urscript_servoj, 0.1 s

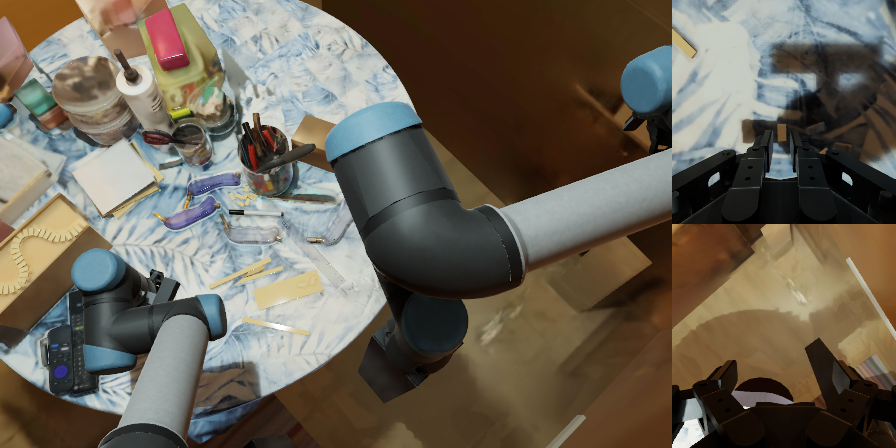R joints -290 -100 100 -90 -90 18, -15 -667 338, 0 0 -100, -79 61 0, 85. L joints -209 -84 136 -142 -90 120, 405 160 39, 1 -1 -100, -53 85 -1, 17. Camera -21 18 1106, 29 -24 -93, -64 -77 0
servoj([-5.0598, -1.7449, 1.7460, -1.5707, -1.5716, 0.3152]) # right
rq_move(0) # right
servoj([-3.6453, -1.4721, 2.3677, -2.4731, -1.5743, 2.0864]) # left
rq_move(203) # left

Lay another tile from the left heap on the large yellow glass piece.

servoj([-3.6465, -1.4520, 2.3736, -2.4934, -1.5743, 2.0884]) # left
